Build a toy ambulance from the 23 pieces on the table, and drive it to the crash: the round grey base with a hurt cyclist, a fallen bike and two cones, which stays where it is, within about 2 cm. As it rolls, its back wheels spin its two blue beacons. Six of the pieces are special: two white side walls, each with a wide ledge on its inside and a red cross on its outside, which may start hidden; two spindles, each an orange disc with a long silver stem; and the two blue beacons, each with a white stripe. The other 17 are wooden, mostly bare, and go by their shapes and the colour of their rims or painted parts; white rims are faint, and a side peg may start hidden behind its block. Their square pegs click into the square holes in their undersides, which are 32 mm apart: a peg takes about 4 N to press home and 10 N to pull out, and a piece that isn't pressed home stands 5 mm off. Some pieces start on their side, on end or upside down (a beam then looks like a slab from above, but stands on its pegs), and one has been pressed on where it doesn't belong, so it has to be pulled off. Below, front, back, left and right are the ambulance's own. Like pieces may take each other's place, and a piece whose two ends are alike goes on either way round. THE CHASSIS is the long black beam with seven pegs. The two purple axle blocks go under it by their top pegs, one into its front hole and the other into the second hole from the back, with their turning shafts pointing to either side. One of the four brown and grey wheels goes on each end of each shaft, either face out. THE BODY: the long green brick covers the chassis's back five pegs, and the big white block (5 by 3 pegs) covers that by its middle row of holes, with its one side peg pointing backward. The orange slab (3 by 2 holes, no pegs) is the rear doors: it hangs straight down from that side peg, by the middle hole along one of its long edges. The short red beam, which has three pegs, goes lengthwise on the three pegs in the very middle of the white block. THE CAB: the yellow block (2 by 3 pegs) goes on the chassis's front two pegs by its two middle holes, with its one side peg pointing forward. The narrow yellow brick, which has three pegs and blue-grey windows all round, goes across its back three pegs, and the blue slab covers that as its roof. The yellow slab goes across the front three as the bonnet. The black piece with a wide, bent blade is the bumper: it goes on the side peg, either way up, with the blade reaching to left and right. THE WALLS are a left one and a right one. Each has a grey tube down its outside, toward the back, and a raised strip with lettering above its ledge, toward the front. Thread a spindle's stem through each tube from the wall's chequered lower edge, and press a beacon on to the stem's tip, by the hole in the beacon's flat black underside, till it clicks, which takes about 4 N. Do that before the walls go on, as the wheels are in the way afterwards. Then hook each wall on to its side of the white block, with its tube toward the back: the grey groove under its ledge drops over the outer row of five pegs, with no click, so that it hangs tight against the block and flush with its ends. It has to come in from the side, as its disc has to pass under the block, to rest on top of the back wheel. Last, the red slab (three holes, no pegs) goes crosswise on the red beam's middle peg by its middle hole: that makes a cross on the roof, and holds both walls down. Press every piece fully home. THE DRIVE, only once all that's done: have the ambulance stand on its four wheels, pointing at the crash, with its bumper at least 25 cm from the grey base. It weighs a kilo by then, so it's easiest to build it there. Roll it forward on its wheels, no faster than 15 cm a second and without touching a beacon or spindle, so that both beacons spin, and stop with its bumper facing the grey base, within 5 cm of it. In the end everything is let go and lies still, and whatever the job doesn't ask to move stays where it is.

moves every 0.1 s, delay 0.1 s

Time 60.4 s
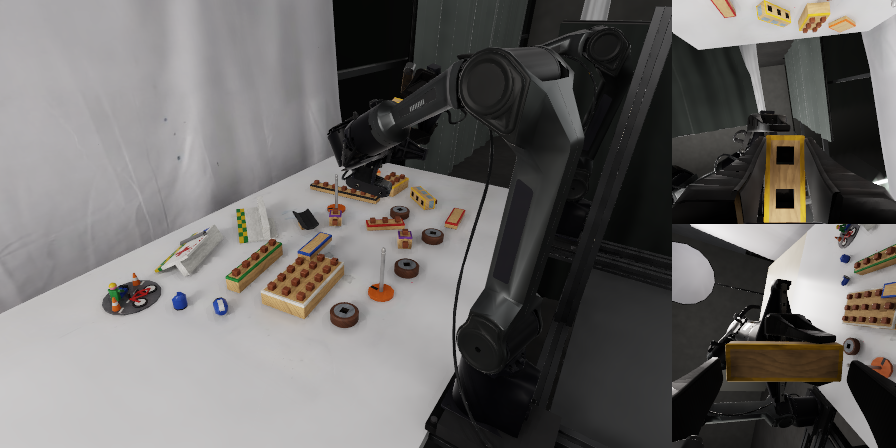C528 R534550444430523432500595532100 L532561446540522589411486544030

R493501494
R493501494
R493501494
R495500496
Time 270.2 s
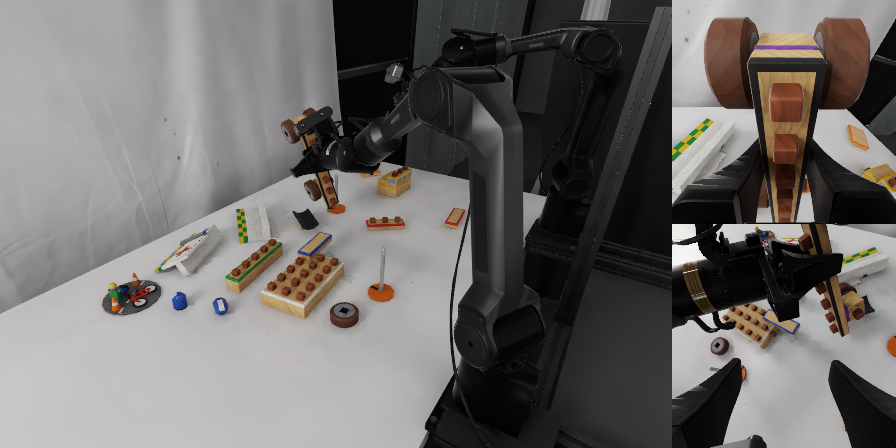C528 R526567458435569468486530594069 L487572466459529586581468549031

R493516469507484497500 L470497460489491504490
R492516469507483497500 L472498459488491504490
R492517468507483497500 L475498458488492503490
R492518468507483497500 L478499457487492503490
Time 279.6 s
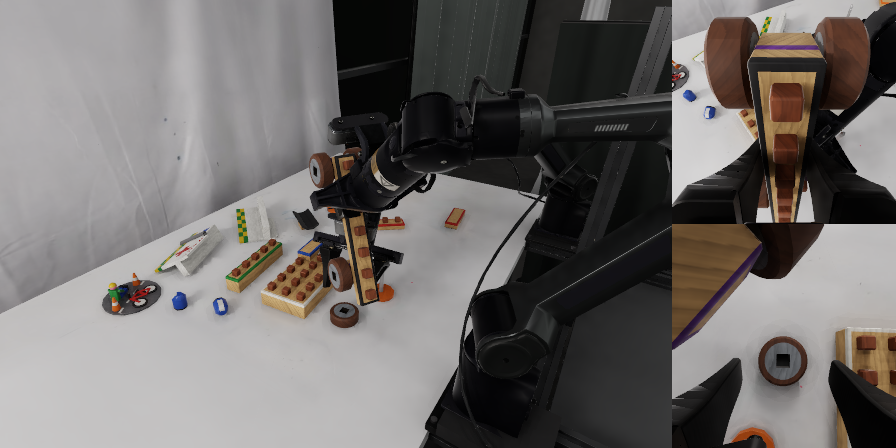C528 R508613393477586455411500546069 L508567387468569565590499544031

hold
hold
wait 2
R503493499501500499500 L501499501501500499490
R503493499
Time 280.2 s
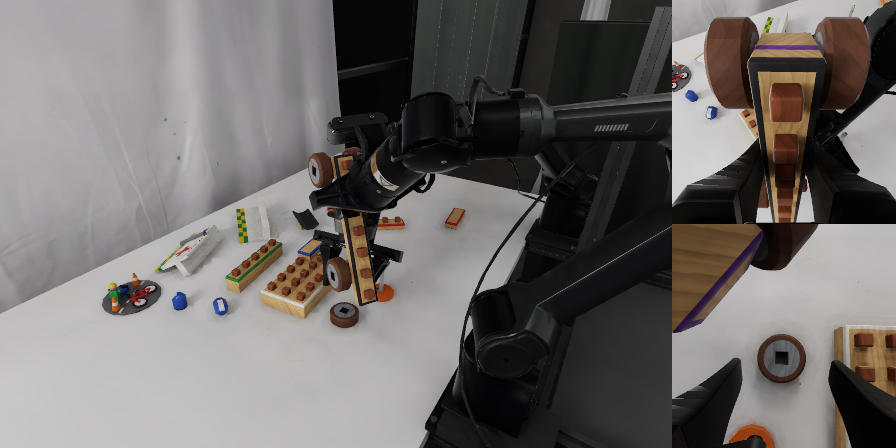C528 R508613394477587455411500546069 L507567387468569565590499545031

R502493499
R499493497
R497493497
R497494496
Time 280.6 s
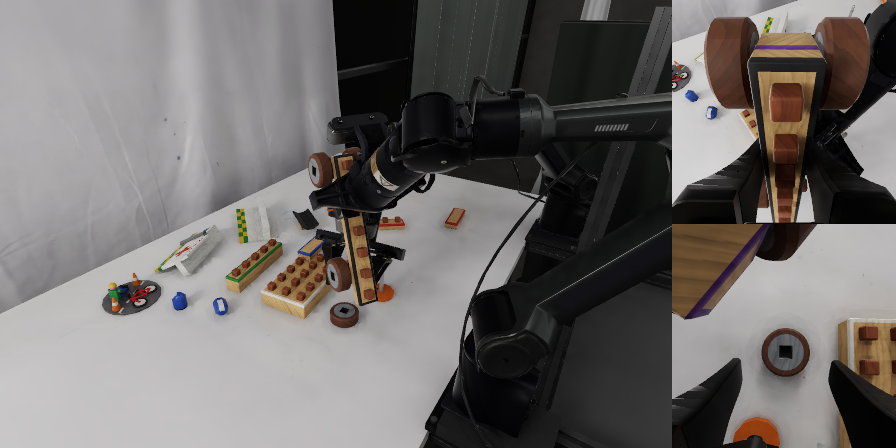C528 R509613395479588456411502546069 L507567387468569565590499545031

R498494496
R499496497
R500498498
R500498498
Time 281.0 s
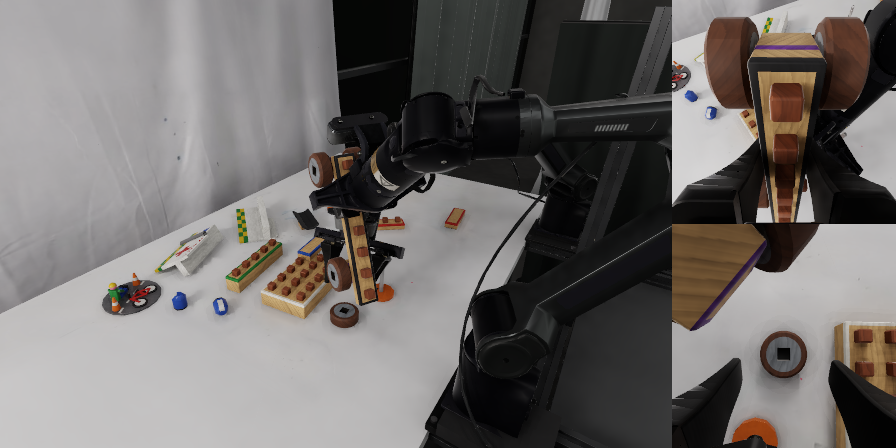C528 R508612394478587456411501546069 L508567387468568566590499544031

R500499498
R500499498
hold
hold
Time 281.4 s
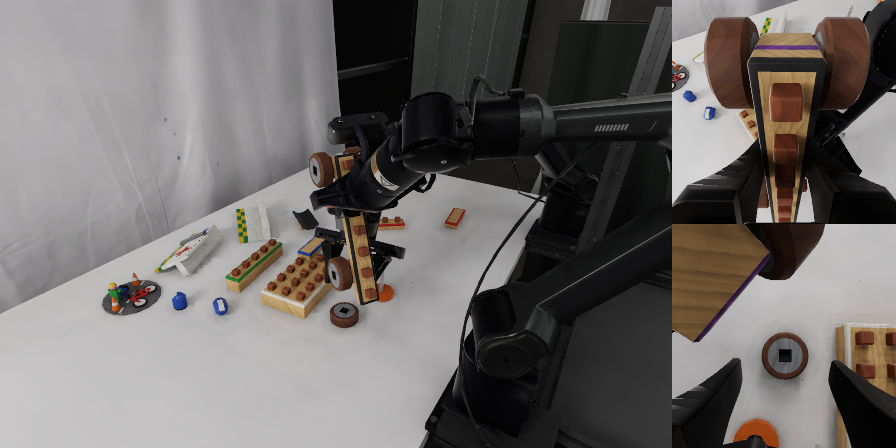C528 R509612394478587456411501546069 L508567387469568566590499544031

R499502499
R499505498 L500499501
R499507497500499501500
R499510496
R499512495 L500499501
R499512496
R500512497
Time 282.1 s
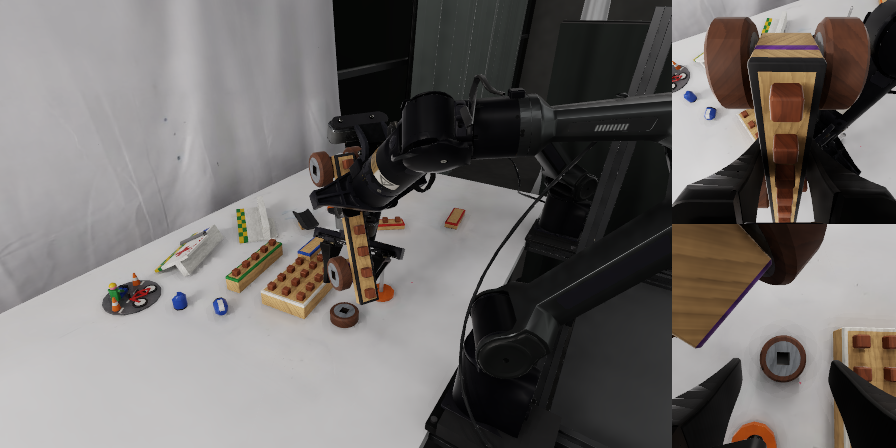C528 R508612393476587456411499546069 L508567387468568566590499545031

R501512498
R501512497
R501512497
R501511497
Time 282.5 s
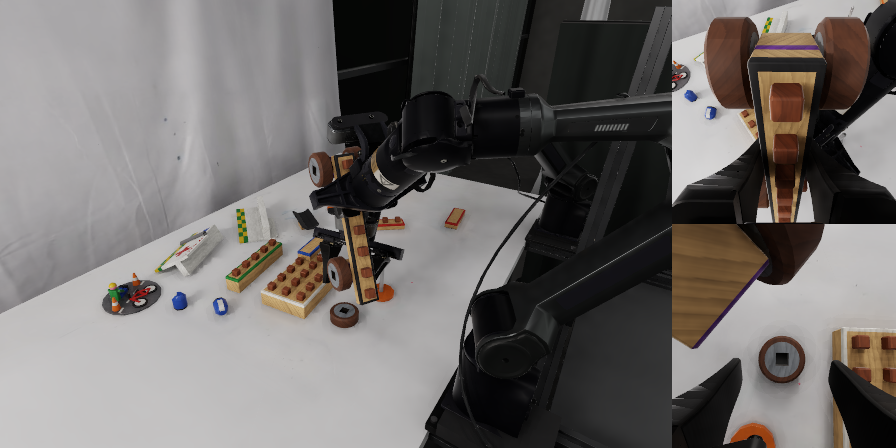C528 R508612393476587456411499546069 L508567387468569565589499545031

R502510498
R502506498
R502503499
R502502499
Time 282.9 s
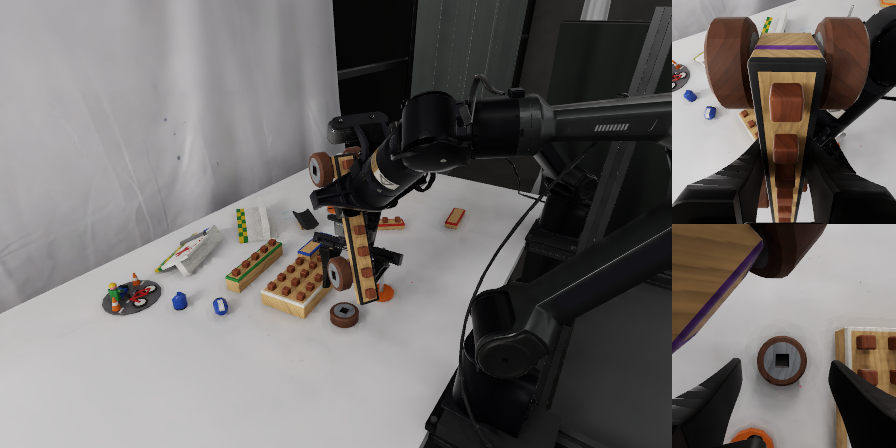C528 R508614393477587456411499546069 L508567387468569565590499544031

R502502499
hold
hold
hold
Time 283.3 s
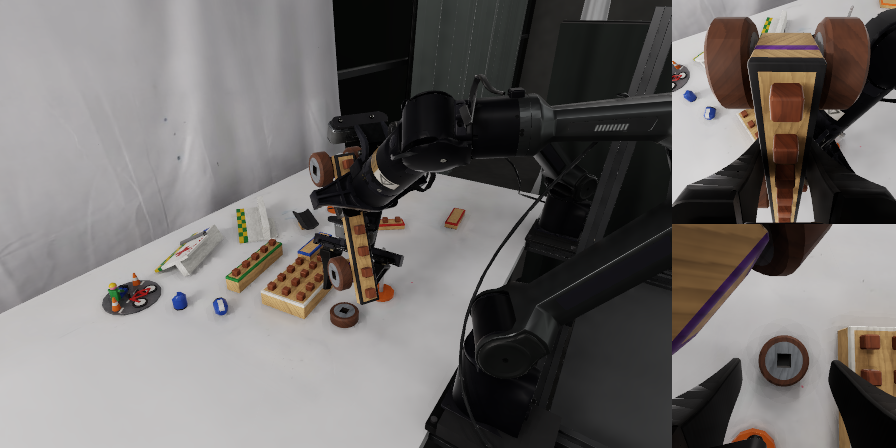C528 R508615393477587456411500546069 L508567387468569565590499544031

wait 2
R499506499
R498513497
R497518496
R497519496
R497515497
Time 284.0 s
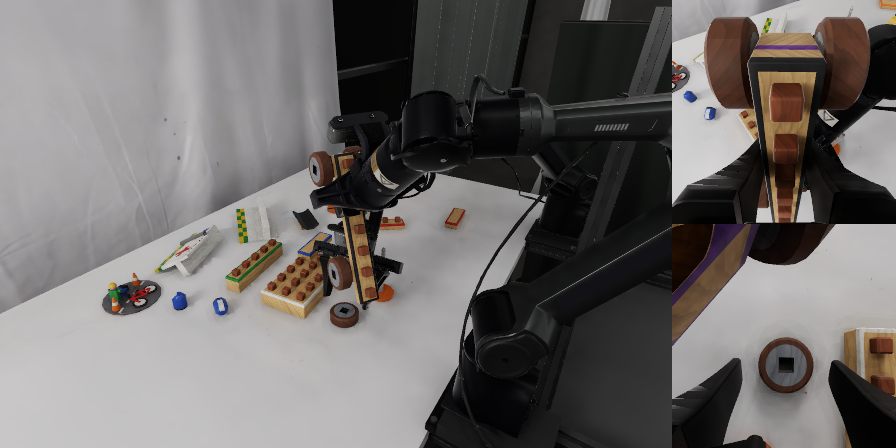C528 R508620392478587456411500545069 L508567387468568566590499544031

R497507499
R497509500
R497512500
R497514500
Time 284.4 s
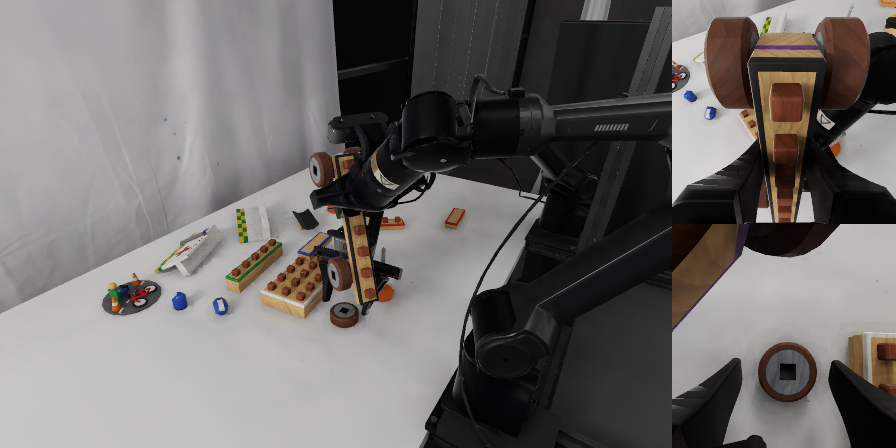C528 R507620391477586455411500545069 L508567387468569565590500544031

R497516500
R498519500
R499518501 L501498501
R500518502502501498500 L501499502
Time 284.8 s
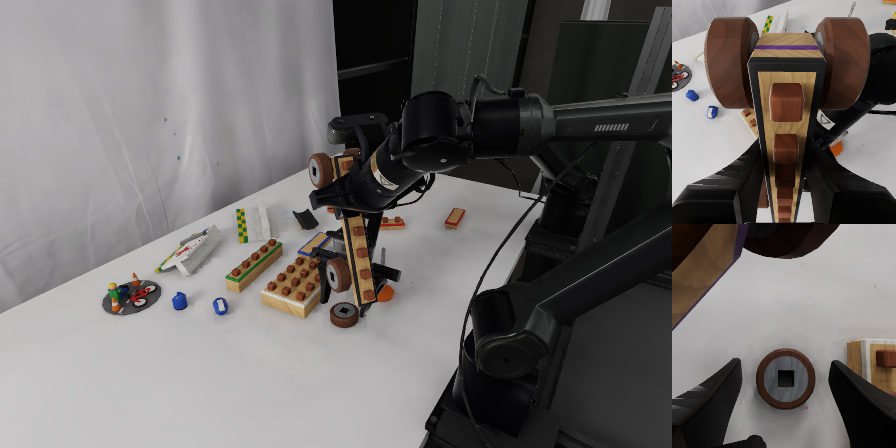C528 R506620390476585454411499545069 L507568387468569565590500544031

R501518503502501497500 L501498502
R501518503502501497500 L500498502
R502517503503501497500 L501498502
R502518504503501497500 L501498502
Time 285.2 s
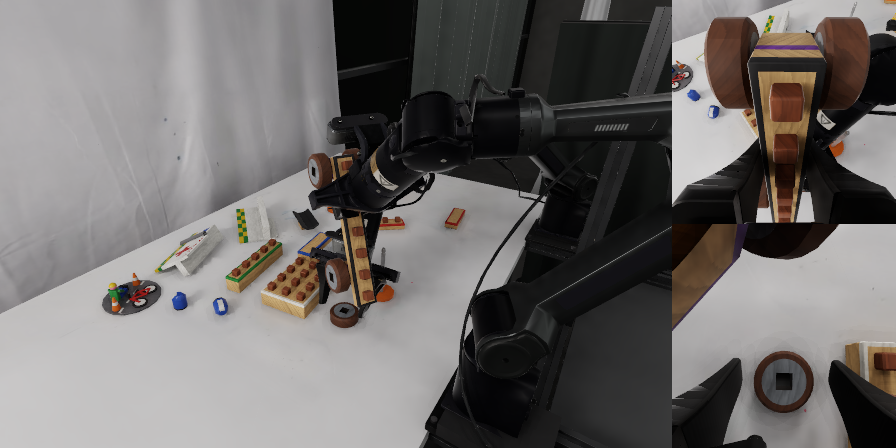C528 R506620389475585454411498545069 L507568387467569564589501545031

R502518504503501497500 L501498502
R503517503502501497500 L501498502
R503517503502501497500 L501498502
R503518504503501497500 L501498502
R502518504503501497500 L501498502
R503518504503501497500 L501498502
R503517504502501497500 L501499502
R503501507502501497500 L501499502
R503484510501501498500 L501499502
R505479513502501497500 L501499502
R506475515503502497500
R504479511502502498500 L500503498
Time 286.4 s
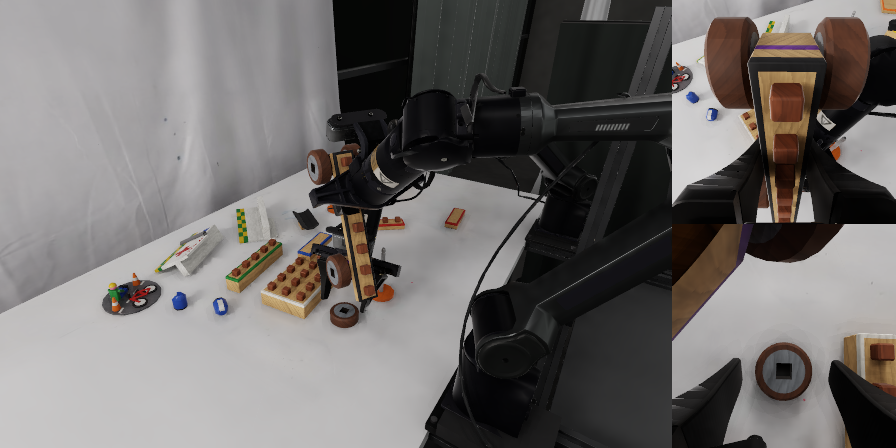C528 R507618392478587456411500545069 L507565388467567567589498546031

R502483506 L500505497496501500490
R499485503 L500507496496501500490
R498485502 L499507495496501500490
R497485502 L499506496496501500490
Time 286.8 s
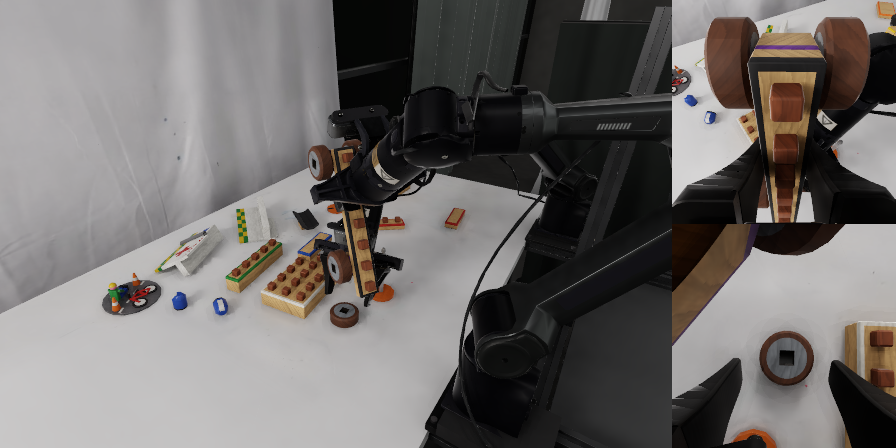C528 R509617393480588457411501545069 L508565388467567567589498546031

R498485502 L499506496497501500490
R498488502 L499504497
R498492501 L499502498
R498496501 L499502499
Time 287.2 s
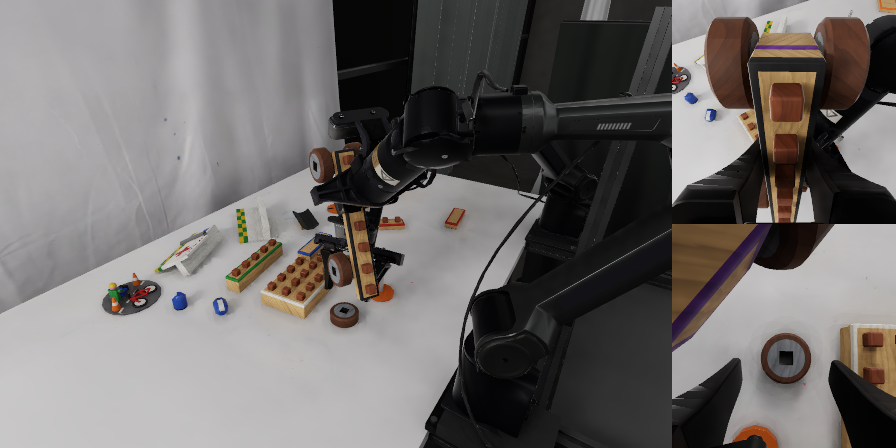C528 R509614393479587456411501546069 L508566388468568566589499545031

R499498500
R498498500
R498499500
hold
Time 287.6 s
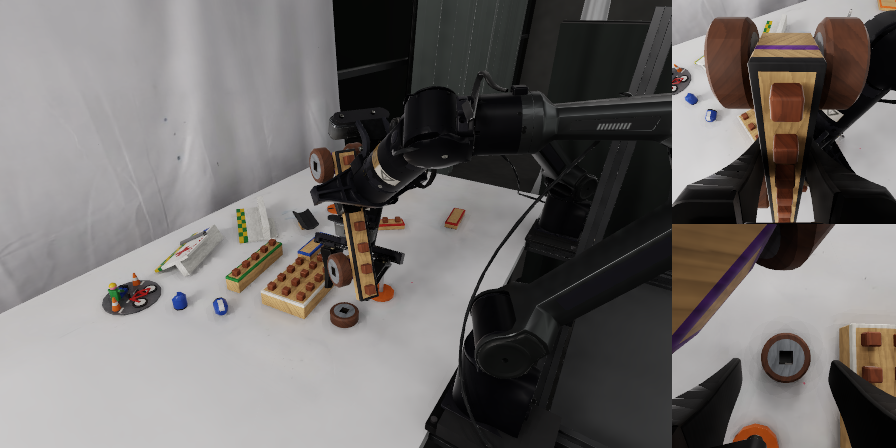C528 R508614393478587457411501546069 L508566388468568566590499544031

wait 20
R498490509499501501500 L500499499500499500490
R497480518499503501500 L499499497500498500490
R496472528498504502500 L499499498
R496469534498505501500 L498498498
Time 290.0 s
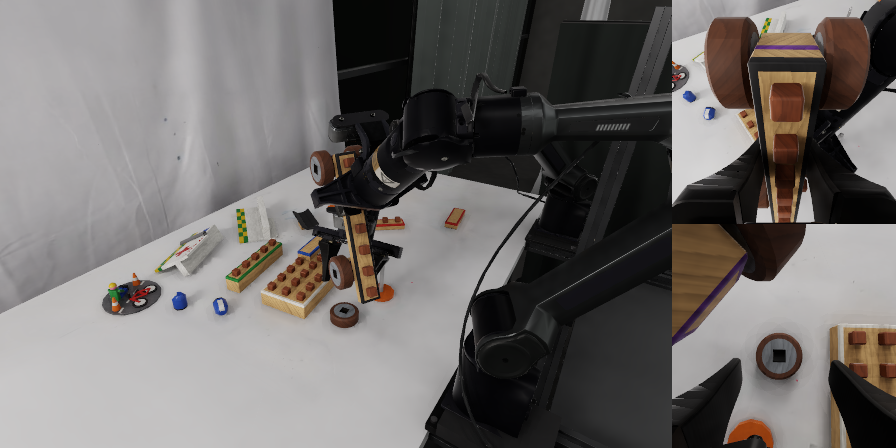C528 R506608396475586456412499548069 L509567388469569566590498544031

R498473536498505500500 L497496499
R499469537498505501500 L497497498
R504473537499505500500 L497497498
R506475537499504499500 L497498497
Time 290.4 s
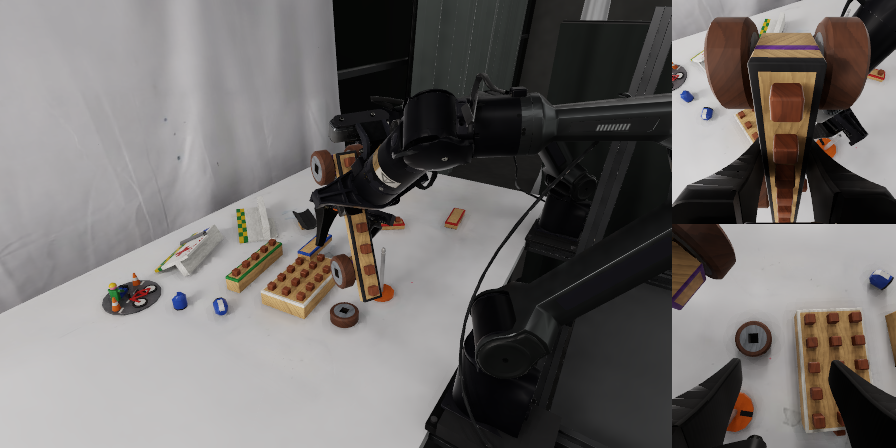C528 R504600406470584456416498553069 L509567388469568566590497544031

R505477526 L497498497
R506472524498502502500 L497499497
R508475526498503501500 L497498499
R509479534499504499500 L498497500
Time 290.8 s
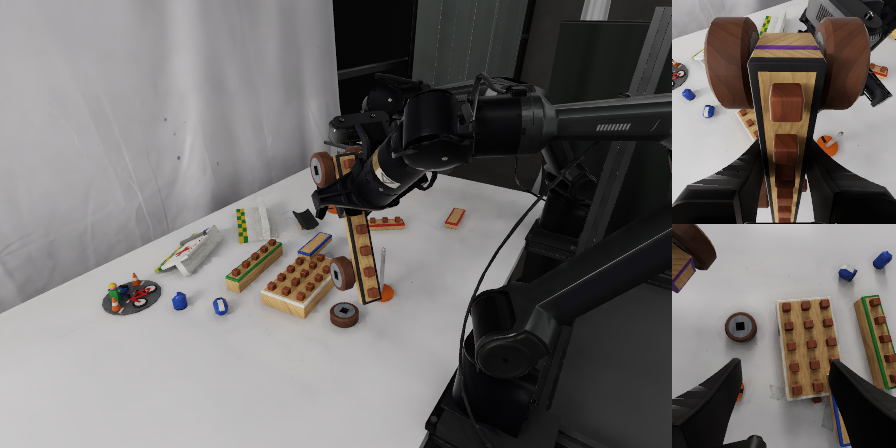C528 R503589416464582455419496558069 L508567387469569565589498545031

R508488528500503498500 L498497500
R510489529500503498500 L498497500
R513488530500504498500 L498498500
R514484535499504498500 L498498501
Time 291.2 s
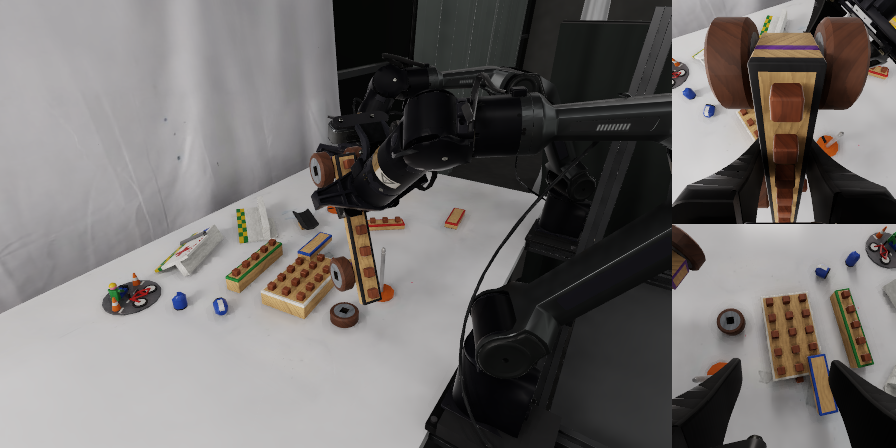C528 R504581426460581457423495563069 L508567387469569565589498545031

R511489528499503498500 L499498501
R513489528499503498500 L499498501
R516490529499504498500
R518487534499505498500
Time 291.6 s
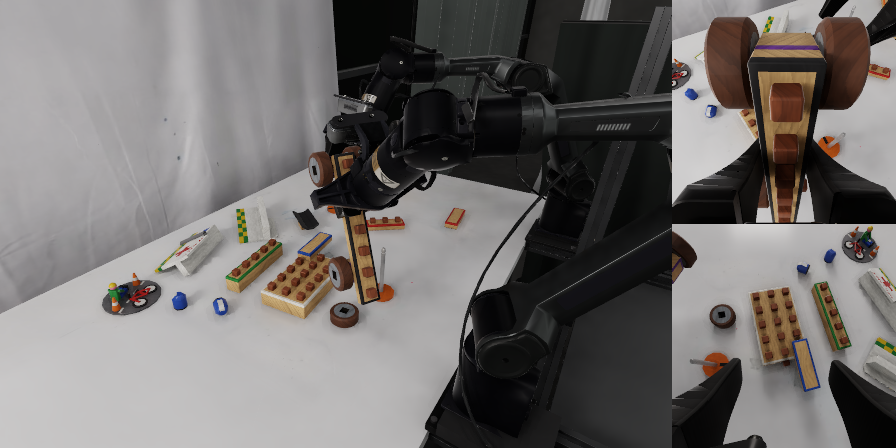C528 R505575434456579458426495567069 L508567387468569565589499546031

R515491527500503498500
R517491527500504499500
R520491529499504498500
R522489534499505499500
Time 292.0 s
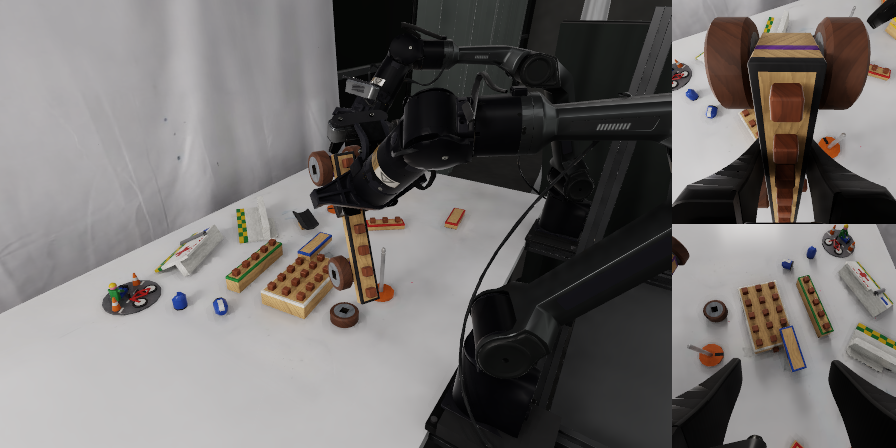C528 R508569443451578460431494572069 L508567387468569565589499546031

R517493526499504499500
R520494525499504499500
R523494526499505498500
R526491532499506499500
